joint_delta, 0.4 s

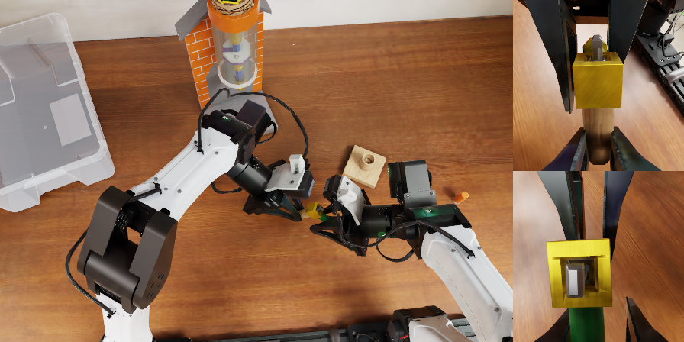R joints 2 68 33 -34 -52 -45, 215 -105 119, 18 80 -57, 87 -40 -29, 27. L joints -33 114 86 -64 56 77, 233 -64 133, -48 -68 -55, -87 41 26, 15. Camera 23 29 893, 37 -3 -93, -8 -100 0

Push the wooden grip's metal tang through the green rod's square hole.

R500500503500497500503 L510501494496449502485
